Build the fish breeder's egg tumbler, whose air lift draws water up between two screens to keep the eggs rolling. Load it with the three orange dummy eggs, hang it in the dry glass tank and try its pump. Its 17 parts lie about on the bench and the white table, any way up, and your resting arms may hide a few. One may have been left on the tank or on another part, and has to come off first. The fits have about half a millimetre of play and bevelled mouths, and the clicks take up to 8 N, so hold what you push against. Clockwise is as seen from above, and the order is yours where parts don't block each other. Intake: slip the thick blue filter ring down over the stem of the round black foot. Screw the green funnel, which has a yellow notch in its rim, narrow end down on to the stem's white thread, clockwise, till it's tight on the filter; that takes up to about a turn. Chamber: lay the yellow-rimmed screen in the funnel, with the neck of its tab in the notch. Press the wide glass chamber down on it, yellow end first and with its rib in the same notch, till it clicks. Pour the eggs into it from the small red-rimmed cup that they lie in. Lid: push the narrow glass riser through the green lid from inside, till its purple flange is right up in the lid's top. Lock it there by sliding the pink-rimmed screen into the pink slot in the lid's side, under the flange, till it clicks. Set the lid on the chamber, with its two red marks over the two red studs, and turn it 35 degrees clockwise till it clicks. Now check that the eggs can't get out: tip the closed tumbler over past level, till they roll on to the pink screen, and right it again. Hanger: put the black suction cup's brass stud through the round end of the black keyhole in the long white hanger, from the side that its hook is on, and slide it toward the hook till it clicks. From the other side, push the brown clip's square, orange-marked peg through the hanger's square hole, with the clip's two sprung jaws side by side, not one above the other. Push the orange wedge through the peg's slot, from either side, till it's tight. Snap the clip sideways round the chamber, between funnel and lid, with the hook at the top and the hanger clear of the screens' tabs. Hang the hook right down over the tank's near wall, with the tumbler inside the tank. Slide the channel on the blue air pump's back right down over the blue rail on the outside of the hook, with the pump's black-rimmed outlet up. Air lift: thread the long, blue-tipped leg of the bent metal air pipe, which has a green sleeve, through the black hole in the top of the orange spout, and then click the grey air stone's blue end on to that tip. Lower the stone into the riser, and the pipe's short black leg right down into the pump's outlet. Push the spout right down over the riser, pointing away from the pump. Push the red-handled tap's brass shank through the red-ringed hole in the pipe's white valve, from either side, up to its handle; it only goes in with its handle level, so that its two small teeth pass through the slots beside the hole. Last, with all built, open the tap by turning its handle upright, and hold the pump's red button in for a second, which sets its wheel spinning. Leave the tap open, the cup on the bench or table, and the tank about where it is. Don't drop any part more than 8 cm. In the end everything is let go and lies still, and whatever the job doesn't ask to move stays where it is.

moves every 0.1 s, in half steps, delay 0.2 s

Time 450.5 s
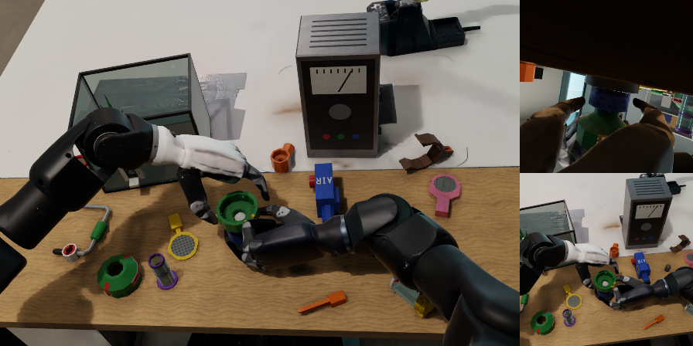C550 R474672361437535569432516429057e542634298 L466663365521587455591499541074e393635331

R552478470486510512500 L486498491501496502500
R555474476481514519500 L492498493500496500460
R554472478478516523500 L496502493499500498460
R555476480476516524500 L498502496498500501460
R554476478476514524500 L500496496498500501460e487484509
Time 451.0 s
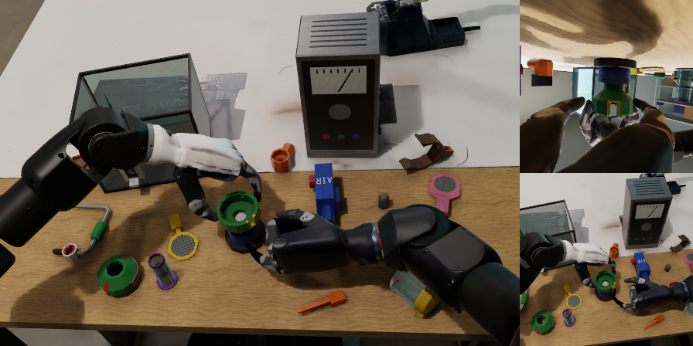C550 R484664355438535570425498434057e553633290 L466661365522588457591498542060e390634331

R551474477476514524500 L500496496500484500460e478496498
R551474477475514525500 L495502496501470502490
R551474477475514525500 L501502493501466497490
R551474477476514524500 L501506488498464496490
R551474477476516524500 L503504489499464498490
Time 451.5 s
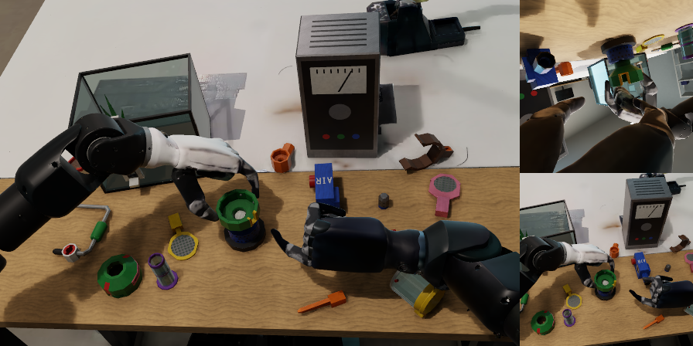C550 R494657351438535570421471446057e561633281 L465660365527588460583500555060e388634330

R551474477476516524500e538482455 L504502486499466498490
R551474477476516524500e536480456 L508502485499466498490
R551474477477514521500 L508504485499466498490e537552458
R549476477475514522500 L510502484499466498490e573578432
R550474478476514524500 L517502480496466493490
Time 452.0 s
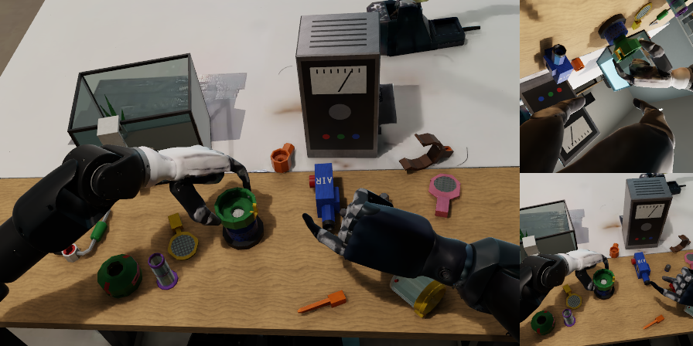C550 R506647346439535571426441466057e569630269 L464661365538589475557498582060e391644322

R550474478476514524500 L522504477494466489490
R550474478475516525500 L517504480496464493490e601552422
R547474478476514524500 L518502482496466493490e599538425
R541480479481512519500 L523500479496474493490
R532486483484510513500 L518500484497480495490
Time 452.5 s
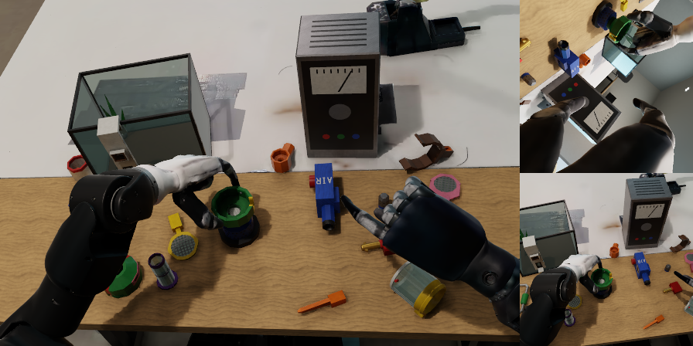C550 R517638342440536571440421489057e575626259 L465661364546588490526498597060e409656308

R525490487488506511500 L514502488498492496490e548508463
R521490489489506510500e504500473 L511504492e540506468
R518490491491506509500e503502476 L510504493
R515494490491504509500 L508506494
R513496491490504507500 L506508495e528502476
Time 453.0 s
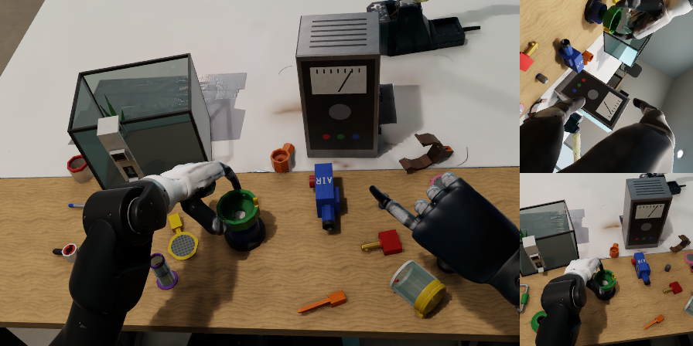C550 R522634339441537572447415499057e577624253 L467661362548588493517499598060e421659299

R509498495494502505500 L506506495e535502472
R509496495496502505500 L506506495
R511494494494504505500 L506506495
R511494494496504505500 L506504495
R505498497 L506504495500502500523e516500487
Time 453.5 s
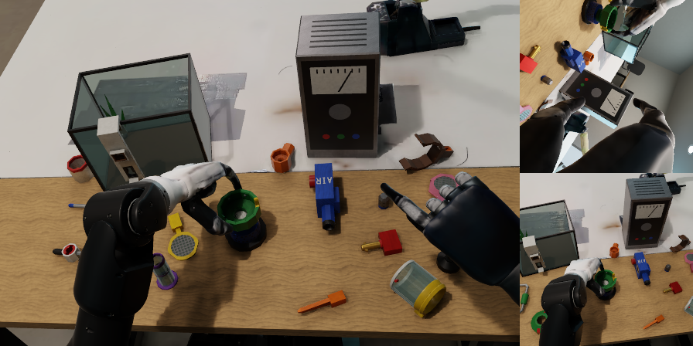C550 R525633338441538571452412506057e578623250 L467661362548587493517498599060e426659296

L506504495500502500523e516500487
L506504495499500498516
L500502500500500500505
hold
hold
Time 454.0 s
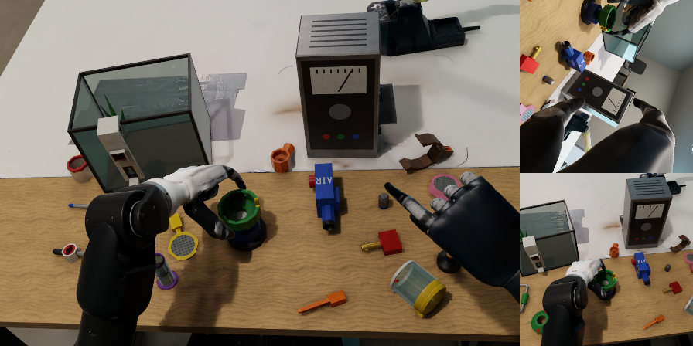C550 R526632338441538571453412507057e579622249 L468662362549587492518499598073e427659295

hold
hold
hold
hold
hold
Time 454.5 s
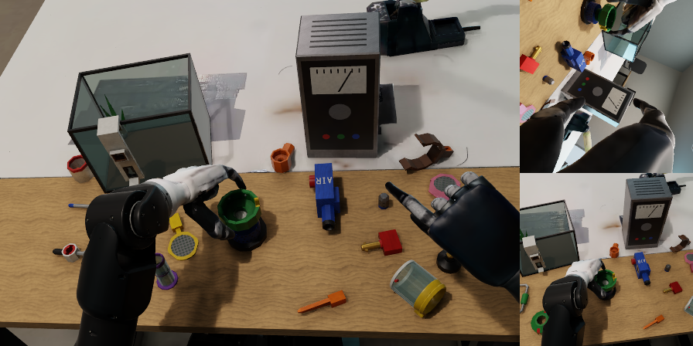C550 R526632338441538571453412507057e579622249 L468662362549587492518499598073e426659296

L502500504502516499500
L502500508502532499500
L492502511501536502500
L488496515502534504500
L490496512502534504500e432486556
L490496512503534501500e427482559
L485498515504536503500
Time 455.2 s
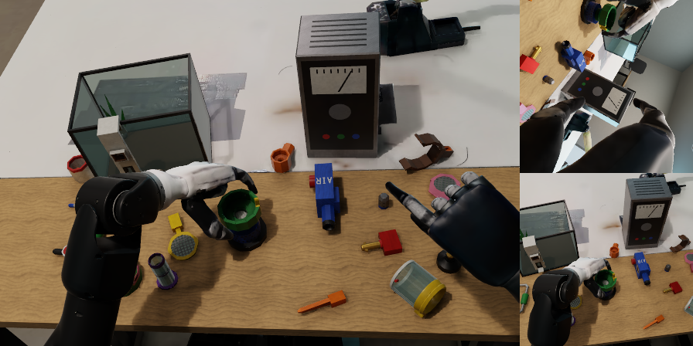C550 R526632338441538571453412507057e579622249 L469663361545586477548499588073e418658303

L487498514502536504500
L492496511502536504500
L495494512504536503500e445460558
L495494512503536501500e440454561
L485498515503534505500
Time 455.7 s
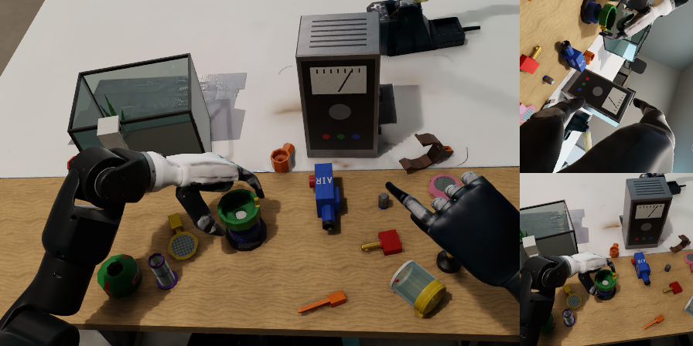C550 R526632338441538571453412507057e579622249 L468663362536586463574498567073e407652314

L488494515503534505500
L496490514501536502500e477442555
L498488513503520501460e480456540
L488492515505504504460
L495494507501500502460
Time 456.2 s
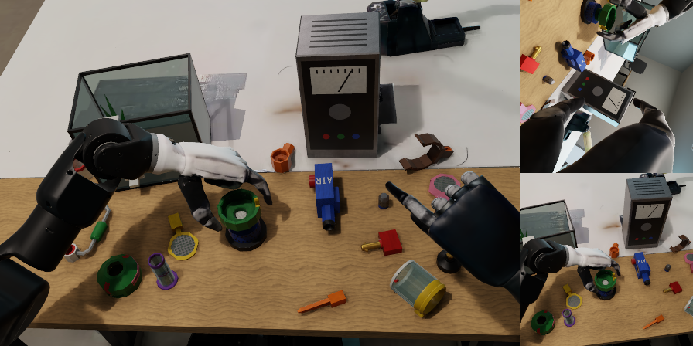C550 R526632338441538571453412507057e579622249 L467663364523587455590498543062e399643325

L499496503500500500460
L499496503500500500460
L499490503
L499486503
L500488500500484500490
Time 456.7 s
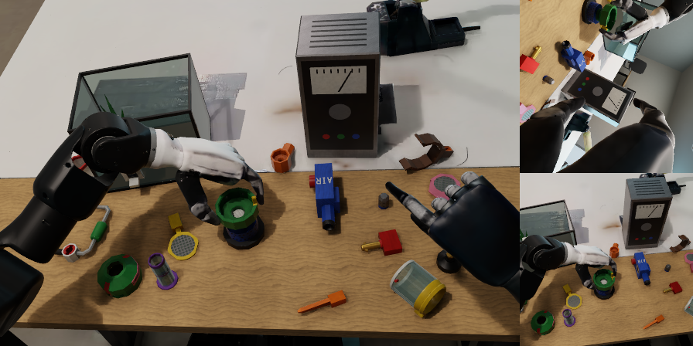C550 R526632338441538571453412507057e579622249 L466663364522587456590499543062e398641326

L501492497500470500490e468508490
L501498493501466497490e465514485
L492506493501466502490
L495506494500464500490
L500502491499466498490
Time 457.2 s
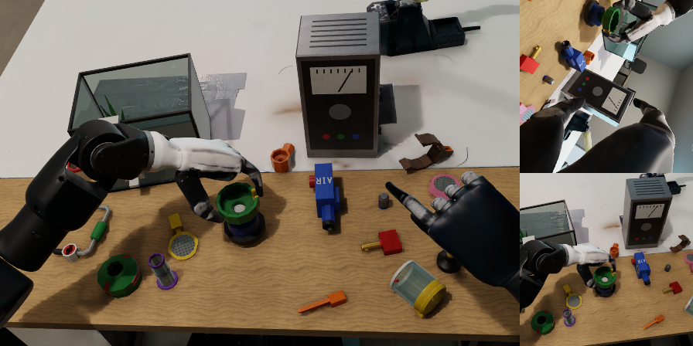C550 R526632338441538571453412507057e579622249 L466661365532587463577499564062e395643324

L505502488499468498490e508526476
L507502487499468498490
L507502487499466498490
L507500487499466498490
L509502486497468499490e569544446
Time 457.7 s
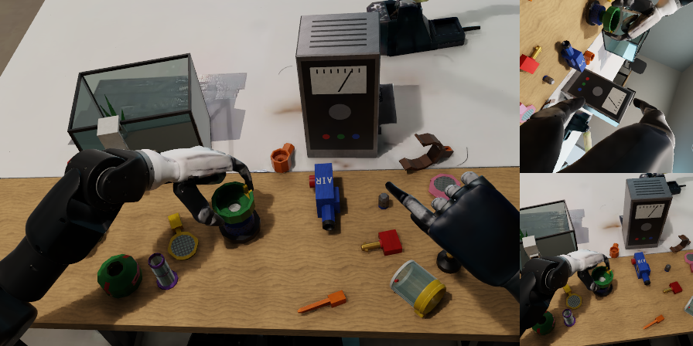C550 R526632338441538571453412507057e579622249 L466661365541588475555498583062e396649318

L510500485497468495490
L516500483495466491490
L514502484496466493490e597530431
L515506485497480495490e573520446
L518510484495496494490
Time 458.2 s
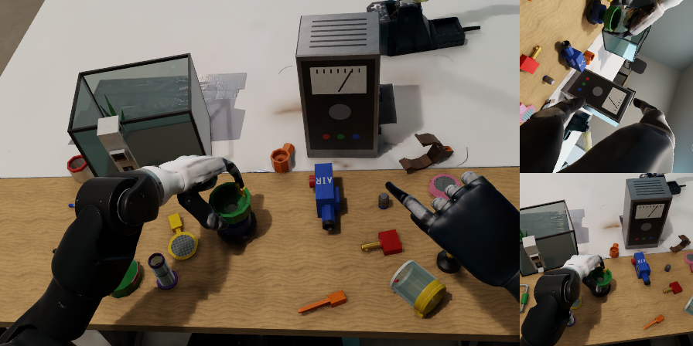C550 R526632338441538571453412508057e579622249 L466661364546588492523497597062e411657307

L507508492
L499506498e511502490
L500502500500500500522e510502493
L504500498500500500522
L502500499500500500514
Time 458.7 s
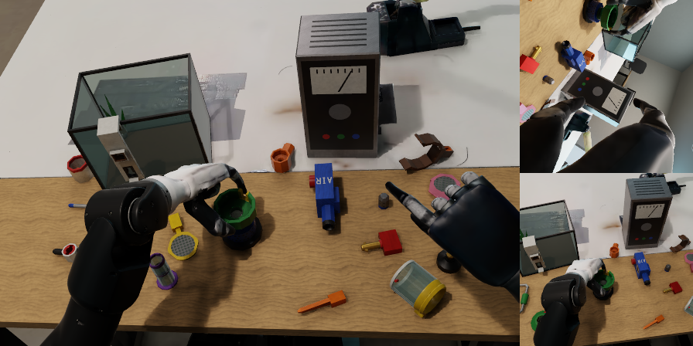C550 R526632338441538571453412508057e579622249 L468662362548587491522499598062e418659301

L501500497500500500505
hold
hold
hold
hold
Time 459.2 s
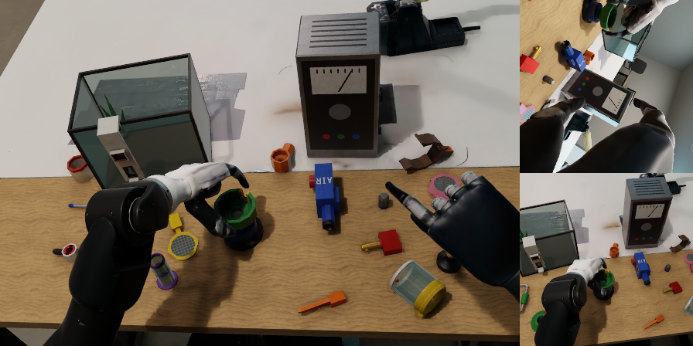C550 R526632338441538571453412508057e579622249 L468662362548587491521498598073e417659302

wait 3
L491502505500516500500
L484504508500532500500
L477502517503532501500e461492529
L482498516504532503500e464486535
L492494511500534500500
L491494514501536502500
L492494515503534501500
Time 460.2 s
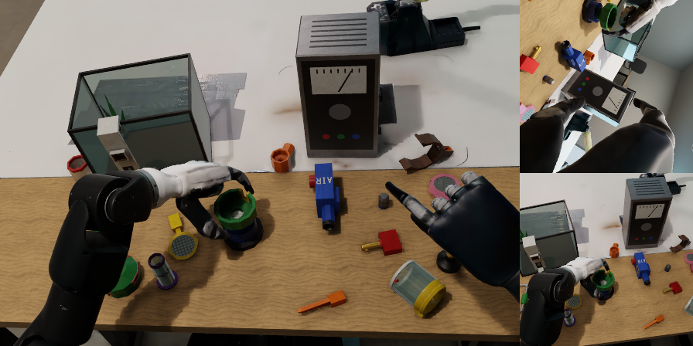C550 R526632338441538571453412508057e579622249 L467663361544586475551499586073e410657307

L492494515503534501500e443464555
L493496513503536501500e440456558
L486498516503536505500
L488496515502534504500
L494492514503534501500e470446554
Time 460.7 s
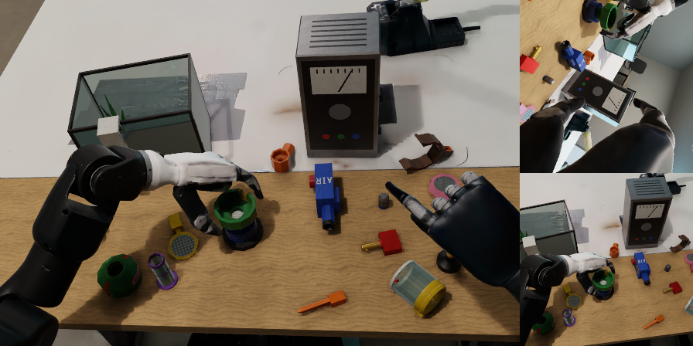C550 R526632338441538571453412508057e579622249 L466663362535586463575498567073e401651316

L497490515503534501500e471440556
L490490519503534505500
L495488516502520504460
L500490513503504501460
L498494505502500499460
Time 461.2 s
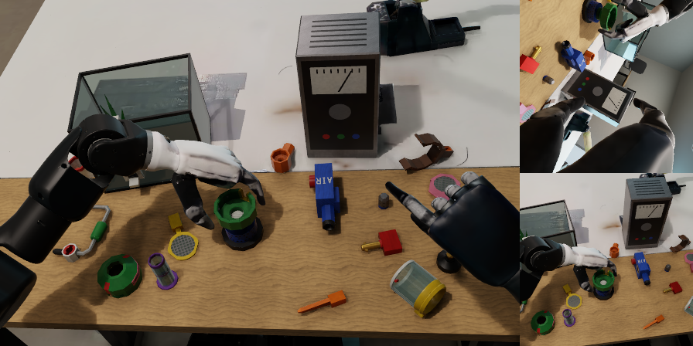C550 R526632338441538571453412508057e579622249 L465663365521587455592499540060e396640327

L497496504499500498460e492492506
L497496504500500500460
L498490505
L500486504
L499488503499484498490e471494501
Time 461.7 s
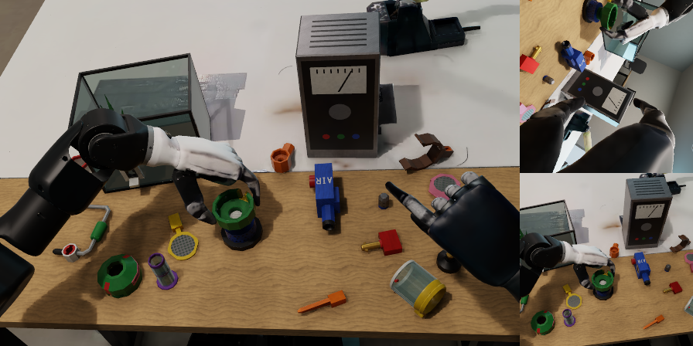C550 R526632338441538571453412508057e579622249 L465663365520587455592499539061e395639328

L502490499499470498490e463504490
L495496496502466499490
L496504493500466500490
L500506491499466498490
L500504491499466498490
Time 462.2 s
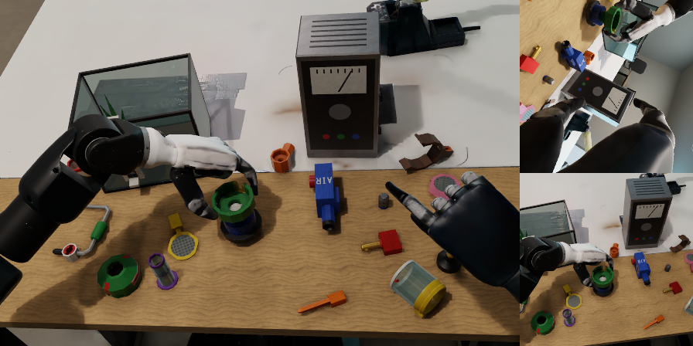C550 R526632338441538571453412508057e579622249 L465661365530587462580500560061e392640326

L505502488499466498490
L507502487499466498490
L509500486499468498490
L509500486499470498490
L510500488501468497490
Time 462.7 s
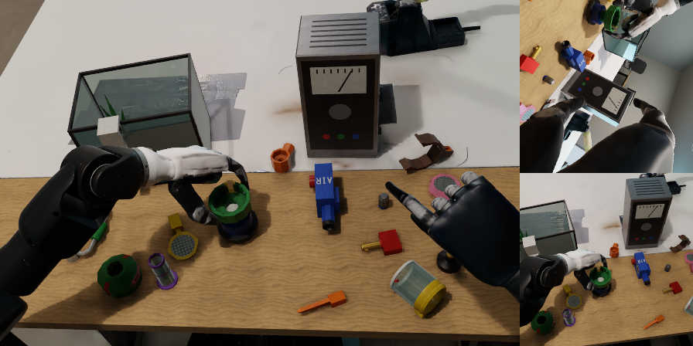C550 R526632338441538571453412508057e579622249 L464661365540588474555499583061e394648319

L510500488500468496490e584556433
L517502480495468491490
L519502481495468494490
L515506485497482495490e571524449
L519508488499498494490e548516461
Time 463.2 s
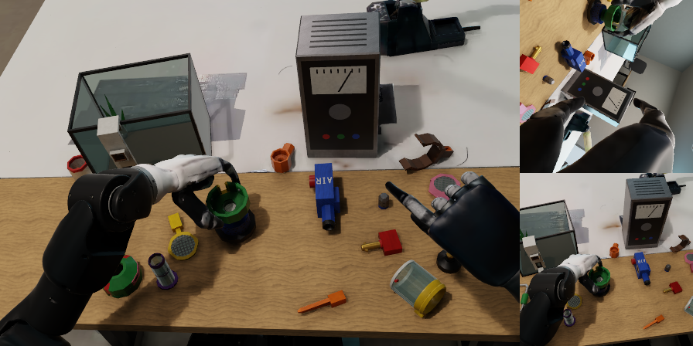C550 R526632338441538571453412508057e579622249 L464662364545589489527499596061e407656309

L511506494
L505502497
L504500500500500500522
L503498501502500499522
L504498500502500499515
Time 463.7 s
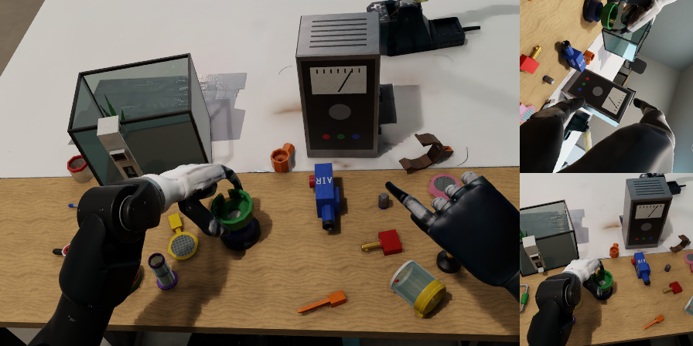C550 R526632338441538571453412508057e579622249 L466663362547587488526500597061e415659302

L504498500502500499505
hold
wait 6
L496492500
L494482501
L487470505501502502500
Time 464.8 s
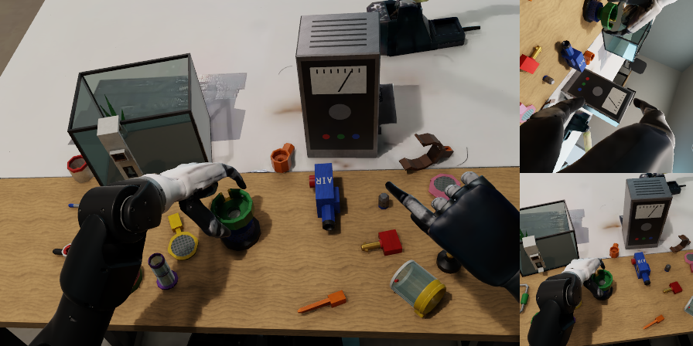C550 R526632338441538571453412508058e579622249 L466662363548587489525498597073e414659303

L481462510506506499500e446480547
L477474512506506503500
L486490507
hold
hold
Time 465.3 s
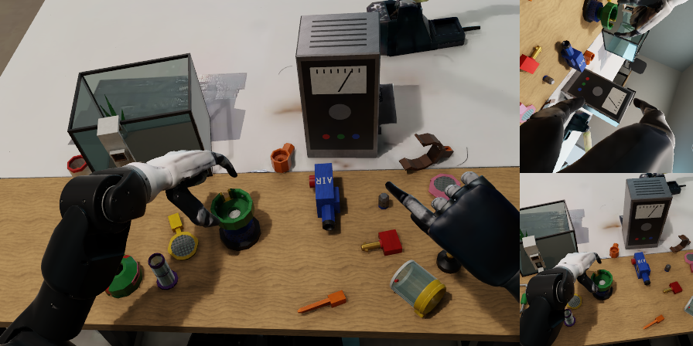C550 R526632338441538571453412508058e579622249 L463657364548587491527495596073e408656308

hold
hold
hold
hold
L498496501504502503460
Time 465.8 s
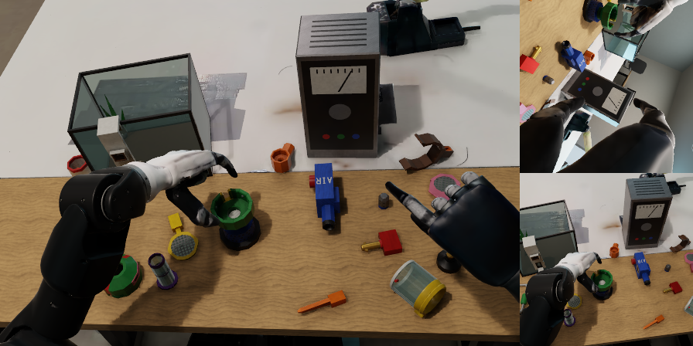C550 R526632338441538571453412508058e579622249 L464657364548587490528496596073e408656309

L494490501505504506460
L488482504513510511482
L480474506518514518500
L477474508522518520500
L473476509525520521500
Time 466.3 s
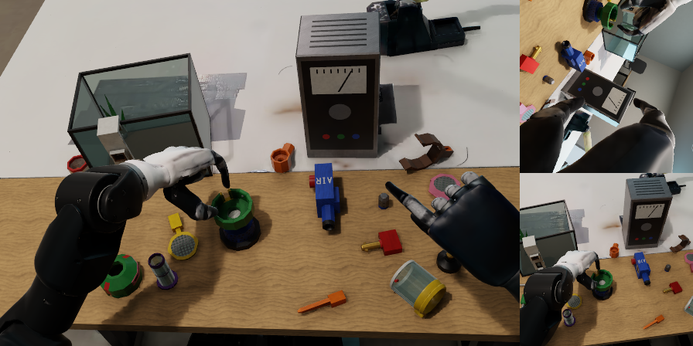C550 R526632338441538571453412508058e579622249 L462654364542591494535491593038e403654312

L475484509525522521500
L475488509522522520500e484500499
L473492509520522521500e483500498
L477496508518522518500
L473506505518524518500
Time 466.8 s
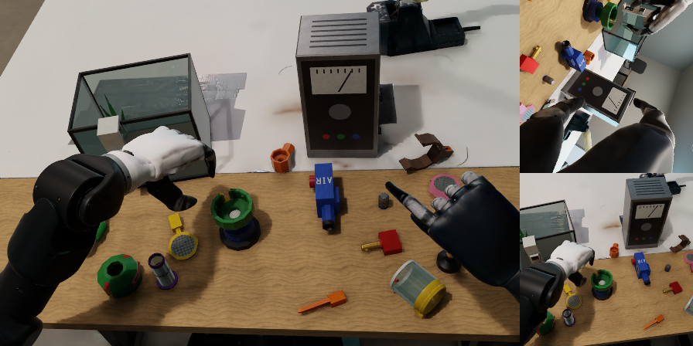C550 R526632338441538571453412508058e579622249 L456649366524597505555482582038e394650316

L468510508517524520500
L466518509516524521500
L466522509514526522500e431466514
L463530508509526522500e428462513
L457536513510526524500
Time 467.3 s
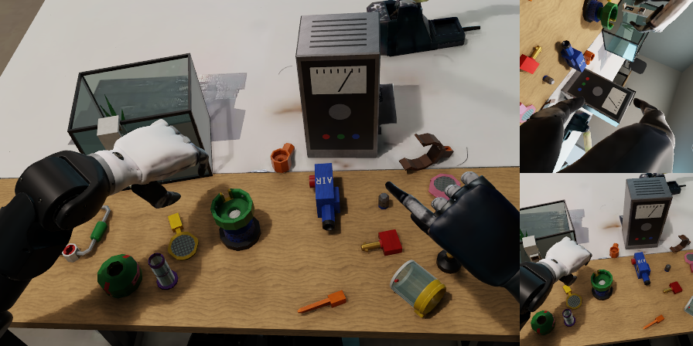C550 R526632338441538571453412508058e579622249 L451652366512598515575481563038e384647318

L461540516508526520500
L464546510503524519500
L474534507500514513500
L480528506500510509500e471472509
L487528505499512507500e470470511
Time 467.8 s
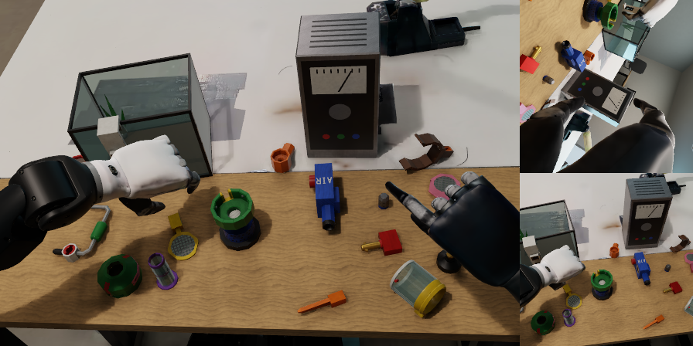C550 R526632338441538571453412508058e579622249 L442661369499598519589492545038e372640319

L481526508500510509500
L486520507501508506500
L490518503499506503500
L493512504e486474512
L494512501499504503500e483470516
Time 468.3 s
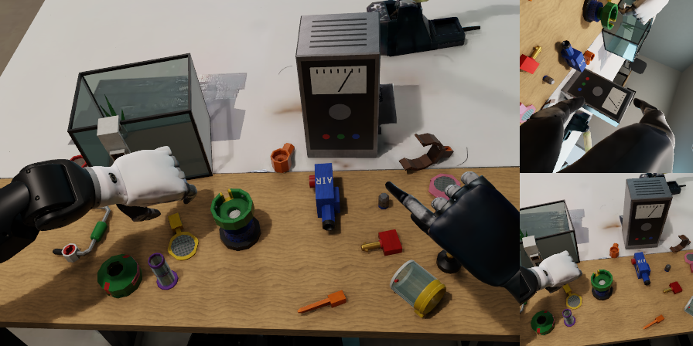C550 R526632338441538571453412508058e579622249 L440666370497598519593496538038e368636321

L491510505501504506500
L492512506500504504500
L496514505
L496508502e492486506
L498504501e494486505
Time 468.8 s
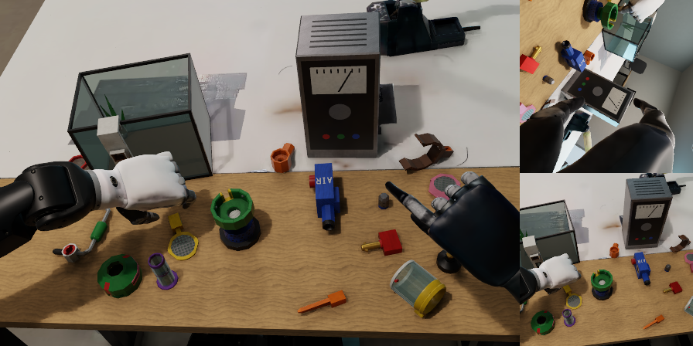C550 R526632338441538571453412508058e579622249 L439669370495598518594498535038e365632323

L497500504
hold
hold
hold
L500504500
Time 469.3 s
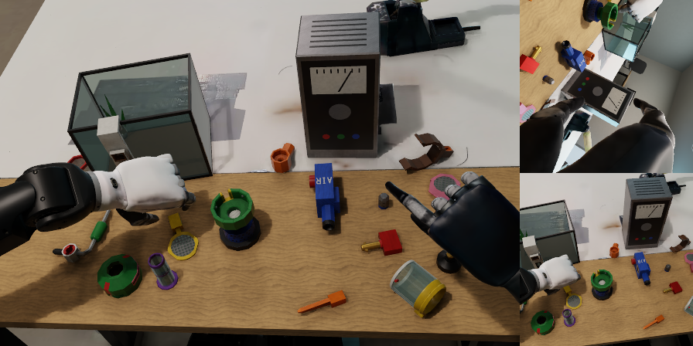C550 R526632338441538571453412508058e579622249 L438669370495598518594499535038e365631323

L498508501
L499520503
L499526503
L498522501e497494504
L500522496e497492504
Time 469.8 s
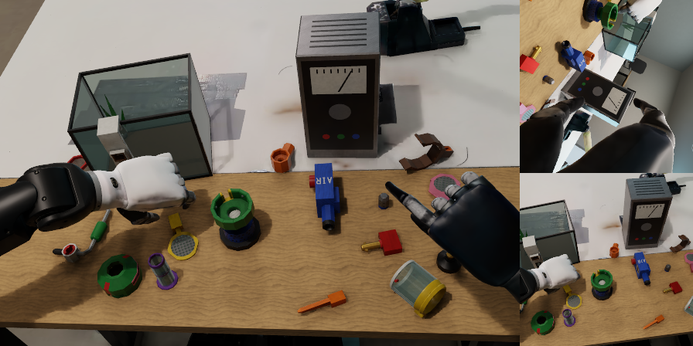C550 R526632338441538571453412508058e579622249 L438671371495598519594498535038e365631323

L496520497
L497514504
L499514503
L498516501
L500516500
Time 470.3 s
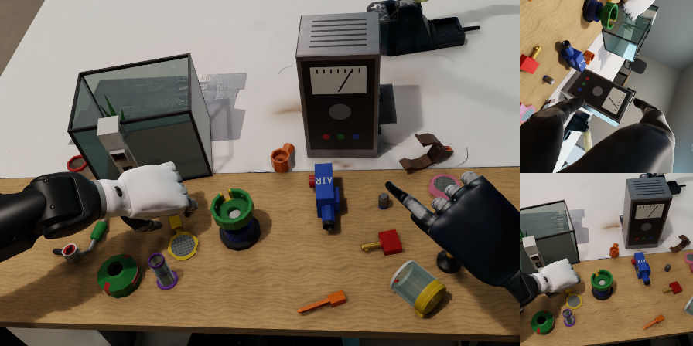C550 R526632338441538571453412508058e579622249 L438675371495598518594498535038e365631323

L503512496
L503508496e499496503
L503506496500500500464e499496503
L501504497500500500464
L499502498500500500488
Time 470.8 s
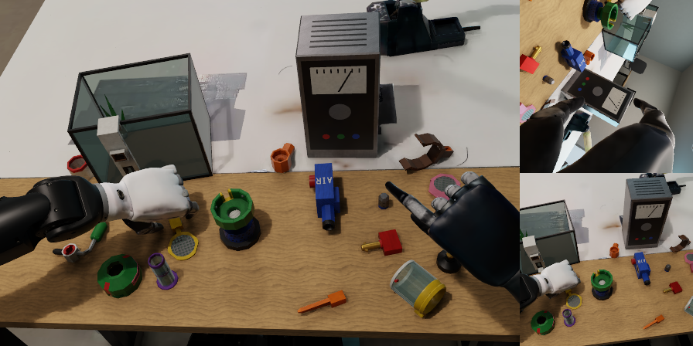C550 R526632338441538571453412508058e579622249 L438678371495598518594498535016e365631323

L499502498500500500487
L500502500500500500487
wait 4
L500492500
L500482500
L501460502
L505438504
L515416512507498501490
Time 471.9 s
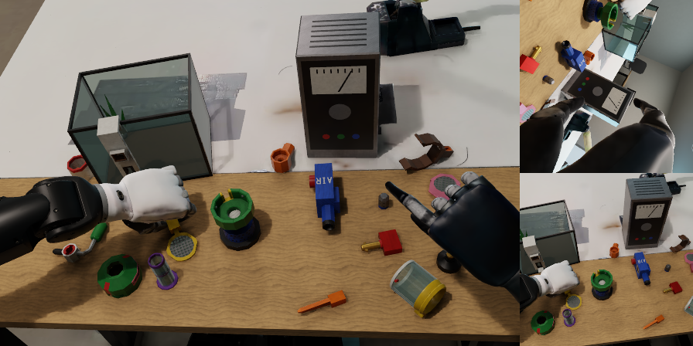C550 R526632338441538571453412508058e579622249 L438676370495598517594499535017e365630324

L523406517511498503490
L540402520513500502490
L549402524515500503490
L562414524517500502490
L572426521519500501490
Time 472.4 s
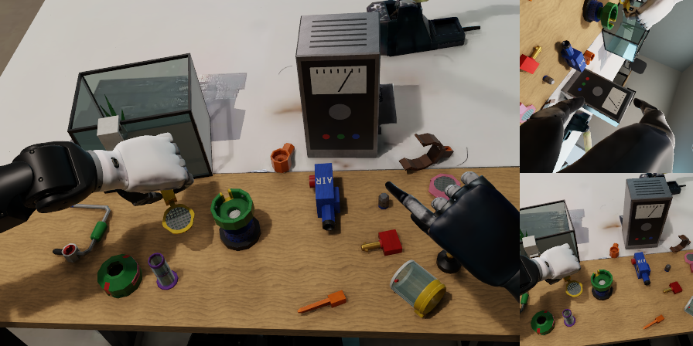C550 R526632338441538571453412508058e579622249 L442657374489597523593501538017e369623330

L569458516519500501490
L561484509514500501490
L547500503510500502490
L528500501505500502490
L517506502503500501490
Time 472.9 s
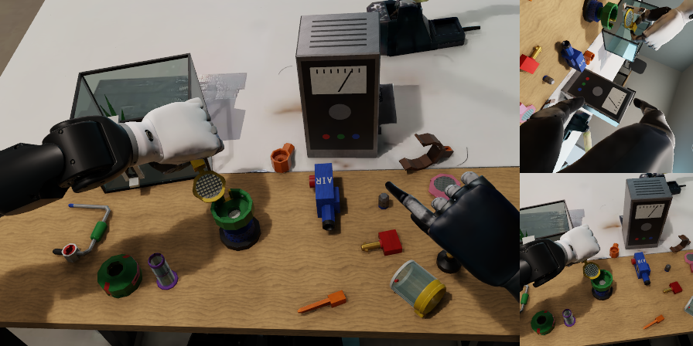C550 R526632338441538571453412508058e579622249 L456648378488592536592497539017e380620337

L512510505504498500490
L510514502
L512514498
L511516499502500499490
L509510500
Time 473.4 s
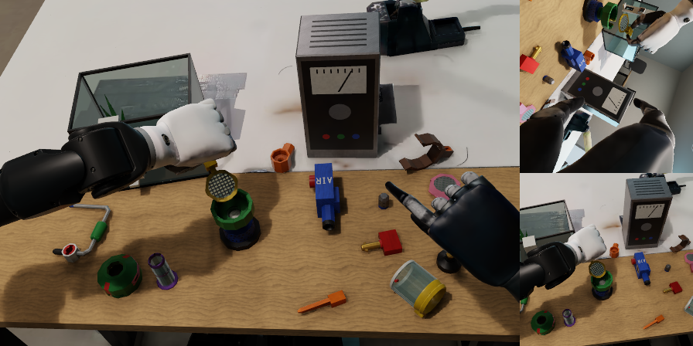C550 R526632338441538571453412508058e579622249 L458650378487591538592497539017e383622337

L505512497
L502512499
L502510499
L502506499
hold
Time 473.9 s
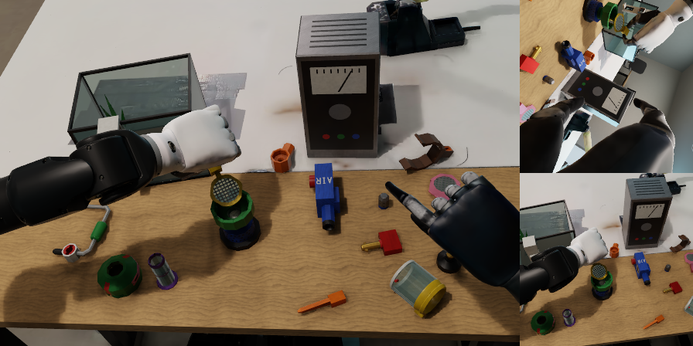C550 R526632338441538571453412508058e579622249 L459653378487591539592497539017e384623336

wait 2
L501500497500496500490
L499502494501492502490
L497504490501490502490
L498504488498490501490
L500502491
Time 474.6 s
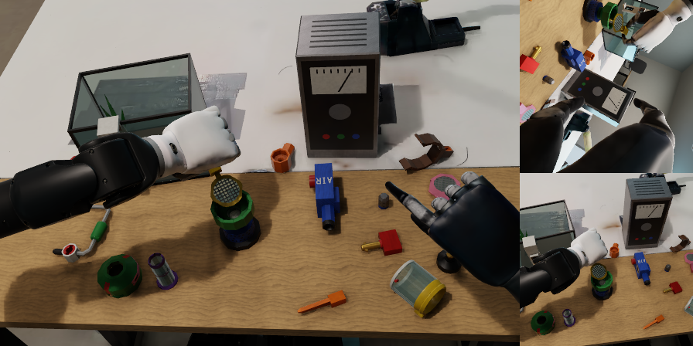C550 R526632338441538571453412508058e579622249 L459653378485591539590497543017e385624336

L503500496
hold
hold
hold
hold
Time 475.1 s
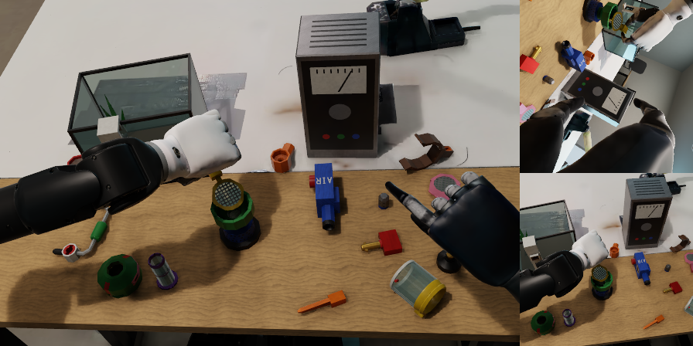C550 R526632338441538571453412508058e579622249 L459654377483591538589497546017e386625336

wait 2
L499502498
L499506498
L498512496500498500490
L498514492
L502512487
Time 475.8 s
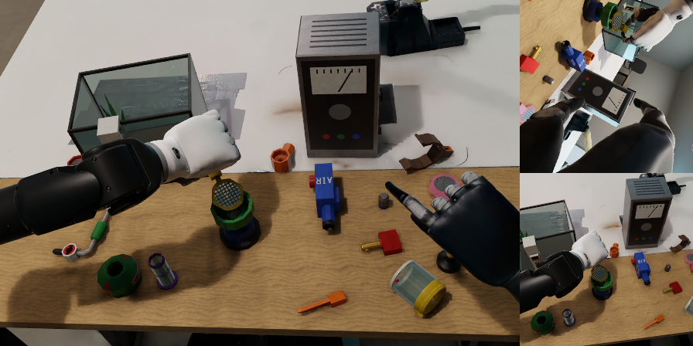C550 R526632338441538571453412508058e579622249 L458654377483591538588497547017e386626335

L505510488
L507506487
L505506488
L504508491497500499490
L503510492495500498490
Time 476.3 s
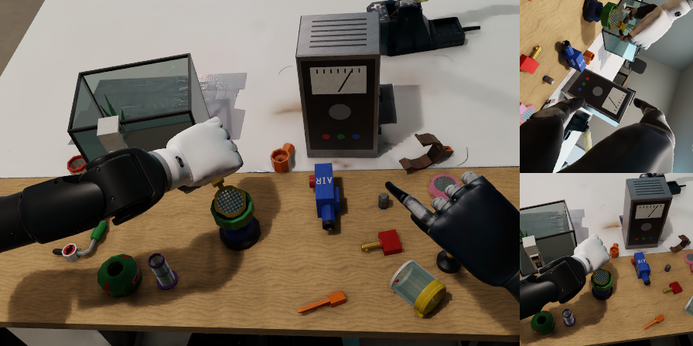C550 R526632338441538571453412508058e579622249 L460656375483591538588497547017e387627335

L500512496488500495490
L497514499484500490490
L496514505484498490490
L494516505483498493490
L494516505483500493490
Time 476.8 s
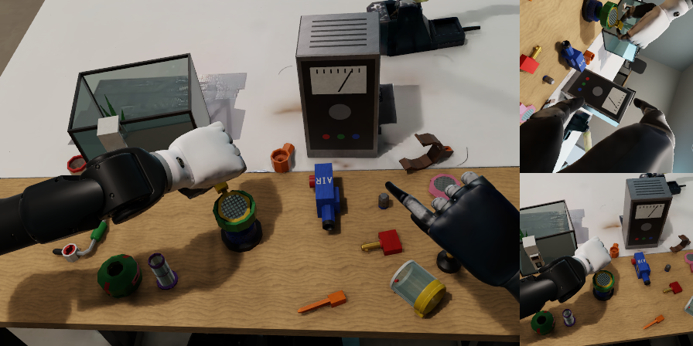C550 R526632338441538571453412508058e579622249 L460658373488595530588496547017e387628334

L492514506484500490490
L491514505484500490490
L491516505485498492490
L491514505488498495490
L492514502489500497490
